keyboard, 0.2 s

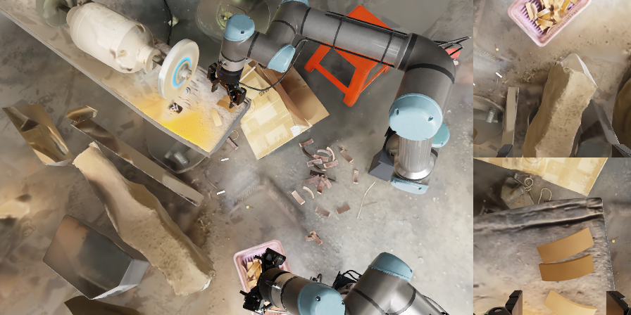R -41 1178 554, -17 96 -21, 70 -3 -71, 78. L 38 1038 1, -40 90 18, -40 0 -91, 87. Camera 1716, 0 96 29, 100 0 0

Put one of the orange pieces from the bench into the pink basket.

R> d3 f6 i2 q4 l2 x1
